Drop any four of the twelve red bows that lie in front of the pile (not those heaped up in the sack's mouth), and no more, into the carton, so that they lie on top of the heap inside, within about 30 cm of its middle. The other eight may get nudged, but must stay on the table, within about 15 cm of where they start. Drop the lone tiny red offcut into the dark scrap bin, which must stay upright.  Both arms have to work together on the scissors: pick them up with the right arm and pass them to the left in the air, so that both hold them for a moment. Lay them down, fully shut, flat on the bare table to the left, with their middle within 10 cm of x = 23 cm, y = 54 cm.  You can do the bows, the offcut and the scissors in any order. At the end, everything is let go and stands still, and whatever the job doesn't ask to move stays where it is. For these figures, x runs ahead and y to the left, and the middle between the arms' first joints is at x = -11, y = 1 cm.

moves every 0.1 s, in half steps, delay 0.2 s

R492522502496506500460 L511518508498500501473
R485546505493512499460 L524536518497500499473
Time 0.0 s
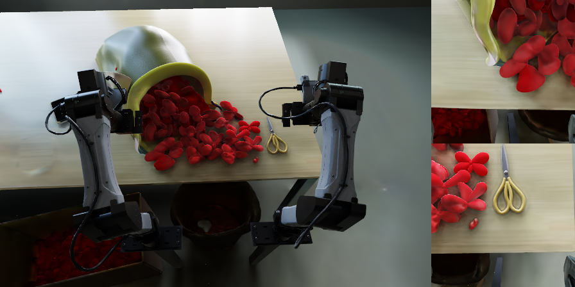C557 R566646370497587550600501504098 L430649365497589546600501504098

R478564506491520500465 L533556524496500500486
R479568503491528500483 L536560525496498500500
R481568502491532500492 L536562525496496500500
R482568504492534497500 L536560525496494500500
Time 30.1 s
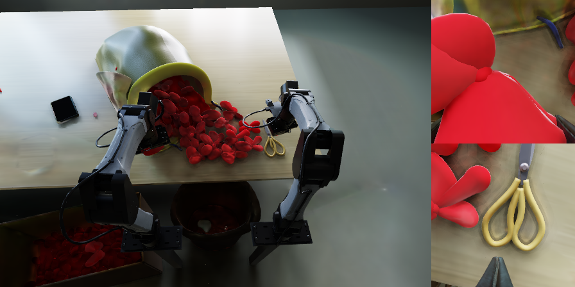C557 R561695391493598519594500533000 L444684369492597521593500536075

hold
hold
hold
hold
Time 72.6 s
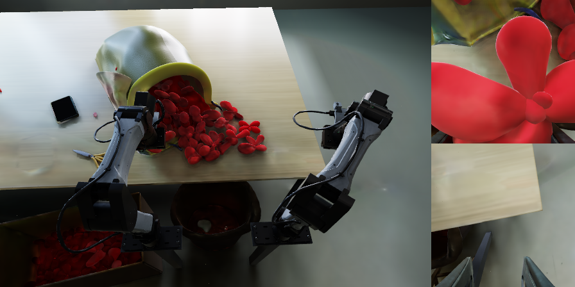C557 R594664357505594534599500486038 L444681367497597525600502505054

L438520476491514495500
L439520478490512494500
L440520475490512494500
L438522476492512493500
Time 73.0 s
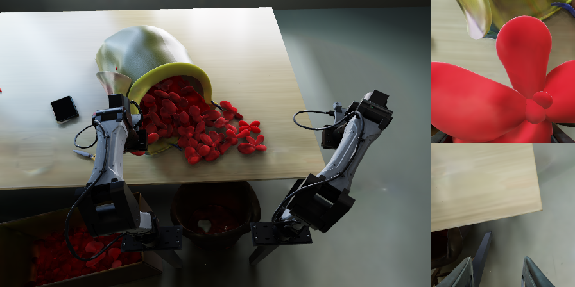C557 R594664357505594534599500486038 L429681364496597523600503507054

L439522482494514492500
L438524481494514492500
L440524480494514492500
L440520480496514491500
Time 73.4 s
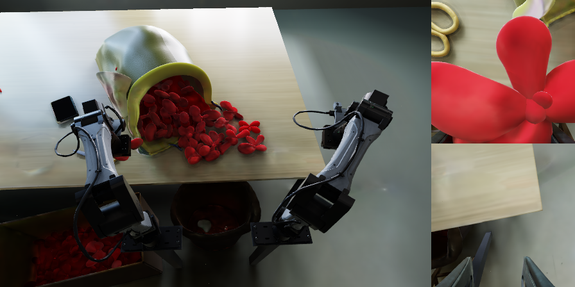C557 R594664357505594534599500486038 L416682359495598521600503509054

L441520477498514492500
L440522475498512492500
L442522474500512491500
L443524474500512491500
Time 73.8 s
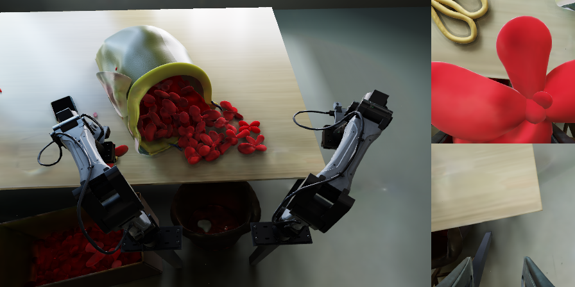C557 R594664357505594534599500486038 L403684353496598518599503511054

L443526469501514493500
L444526471501514493500
L442526470504512494500
L440528471504512494500
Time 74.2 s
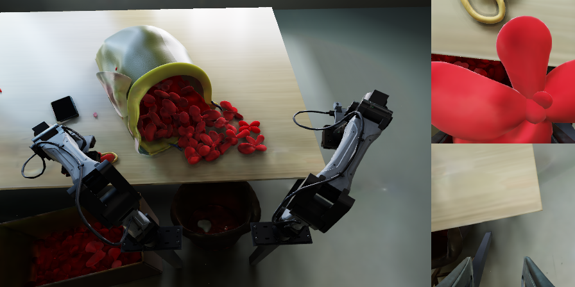C557 R594664357505594534599500486038 L392687344497599516599501512054

L440528471505512496500
L439528469506512495500
L438528467506512495500
L437528470506510495500
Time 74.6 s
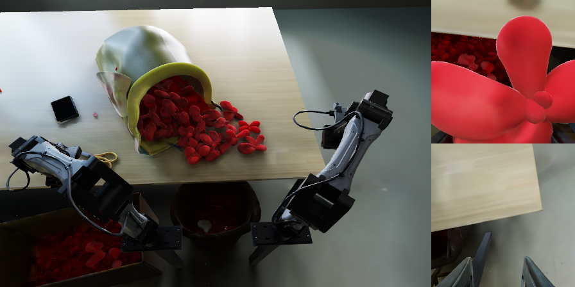C557 R594664357505594534599500486038 L382690336497599514599501513054

L438530472506510495500
L437532470506510495500
L437532470506510495500
L435532469507510497500
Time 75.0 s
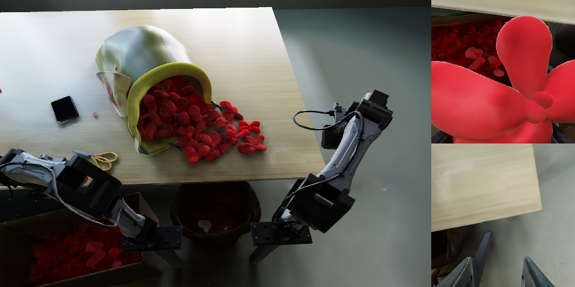C557 R594664357505594534599500486038 L371693327498599514599500514054

L438530472507510497500
L447530476507510497500
L456528486507508497500
L466524494507508497500
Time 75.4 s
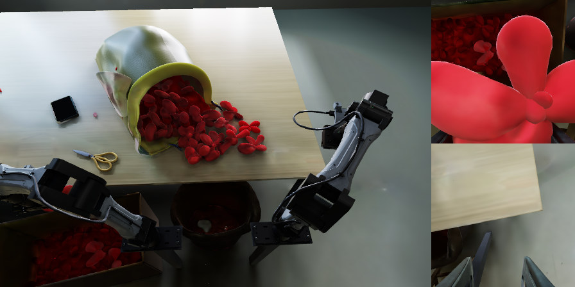C557 R594664357505594534599500486038 L361696319498599513599500515054

L479520503507508497522
L489516510506508495522
L498492519506508495512
L504470522508506494500
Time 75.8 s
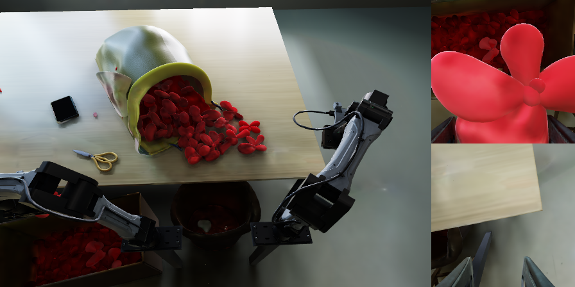C557 R594664357505594534599500486038 L356697315497599513599501514069

L504478522508506494500
L501494522507506497500
L503506521506504495500
L504508518508504494500
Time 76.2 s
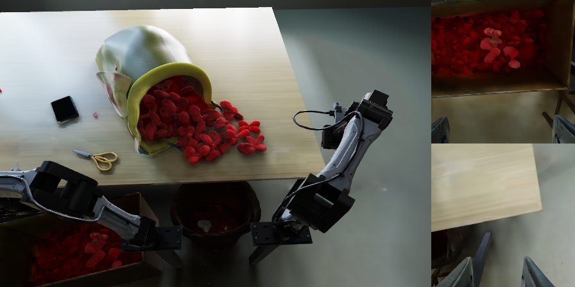C557 R594664357505594534599500486038 L355692315497599513599501513075

L504508518508504494500
L504508518506506495500
L503510516506504495500
L501510513505504496500
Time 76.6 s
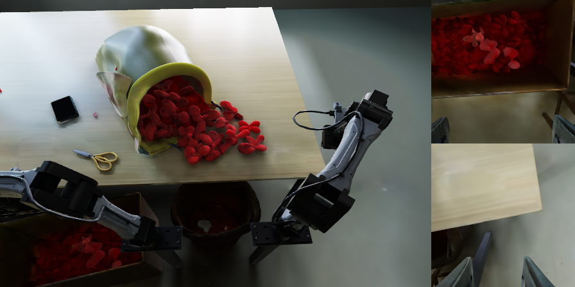C557 R594664357505594534599500486038 L355692316497599514599501513075

L502510510
L501506506
hold
hold
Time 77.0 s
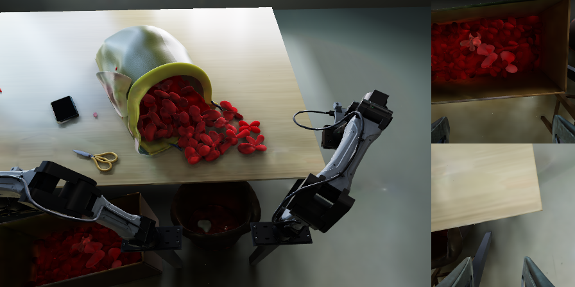C557 R594664357505594534599500486038 L356693317499599516599499512075

hold
L525500515500508500495
L550498532500516500495
L564498536500520500494
L573488537502520504500
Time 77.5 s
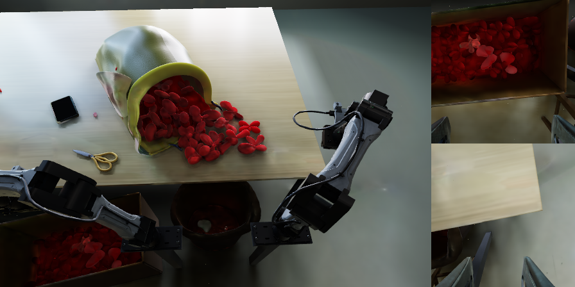C557 R594664357505594534599500486038 L357694319501599516600498509072

L573484537503522505500
L573486538503522505500
L575490542504524505500
L577492541504522505500
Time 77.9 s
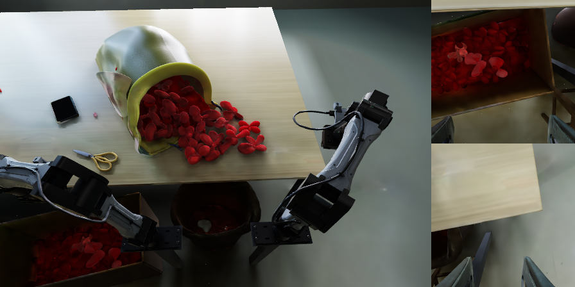C557 R594664357505594534599500486038 L369693326505599516600496496069

L574492540504522505500
L574492540503522505500
L574494540503522505500
L576496539504520503500
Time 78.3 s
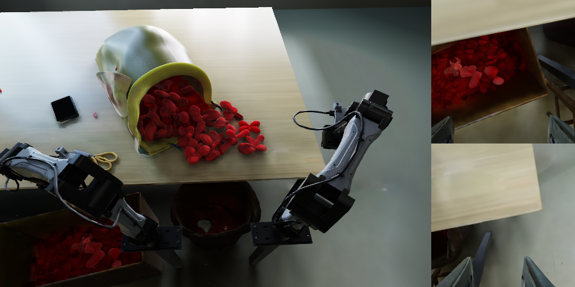C557 R594664357505594534599500486038 L381692334507598516598496481069

L575496538504518503500
L575496538504516503500
L574496536504516503500
L575498533504514503500
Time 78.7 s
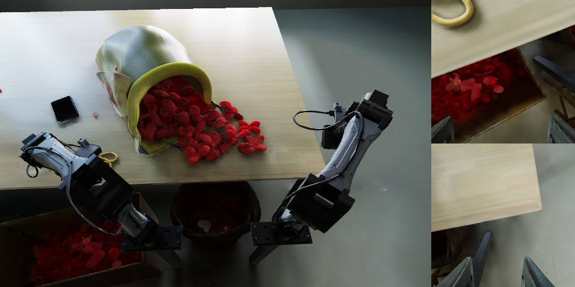C557 R594664357505594534599500486038 L394691343509598516594497465069

L577500532504514500500
L576500530504514500500
L576500530504514500500
L578502530505514502500
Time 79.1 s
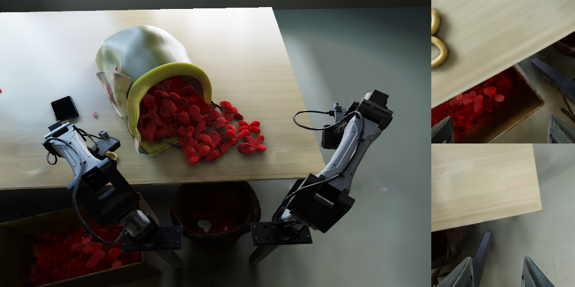C557 R594664357505594534599500486038 L406691350511598516588498452069

L576502526505512502500
L579502522504512500500
L578502521504510500500
L576504521506510499500
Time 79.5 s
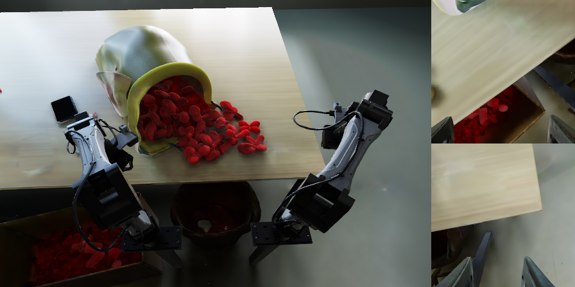C557 R594664357505594534599500486038 L420690356513598516580499440069

L577506519506510499500
L578506516506510499500
L578506514506510499500
L577504513506508499500
